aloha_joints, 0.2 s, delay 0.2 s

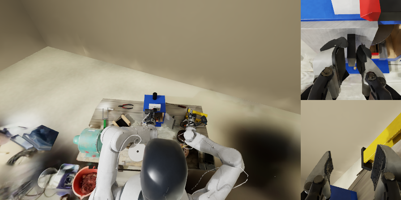R joints 24 -48 -46 -93 83 -11 -61, 658 -300 164, 98 -19 2, -8 -48 -87, 54. L joints -53 -93 56 -102 -104 32 38, 578 61 164, 90 5 -42, 6 -100 0, 11. Camera -42 31 1106, 65 4 -76, 9 -100 2
[-0.922, -1.621, 0.978, -1.774, -1.823, 0.561, 0.660, 0.09, 0.421, -0.842, -0.797, -1.625, 1.449, -0.188, -1.068, 0.45]

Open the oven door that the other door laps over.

[-0.922, -1.621, 0.978, -1.774, -1.823, 0.561, 0.660, 0.03, 0.302, -0.934, -0.640, -1.530, 1.605, -0.319, -1.228, 0.45]
